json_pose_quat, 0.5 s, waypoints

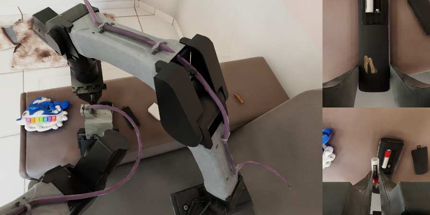R 343 37 77, 13 0 -99, -7 -100 -1, 9. L 222 34 19, 72 -16 -67, -22 -98 1, 46. Camera 55 1 586, 38 -26 -89, -29 -95 16
{"right": {"position": [0.343, 0.037, 0.077], "rotation": [0.003, -0.997, 0.034, -0.067], "gripper": 0.009}, "left": {"position": [0.222, 0.034, 0.019], "rotation": [0.047, 0.909, -0.098, 0.402], "gripper": 0.046}}

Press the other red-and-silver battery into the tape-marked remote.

{"right": {"position": [0.317, 0.005, 0.057], "rotation": [-0.005, -0.994, 0.107, 0.001], "gripper": 0.000}, "left": {"position": [0.221, 0.034, 0.017], "rotation": [0.049, 0.910, -0.101, 0.400], "gripper": 0.000}}
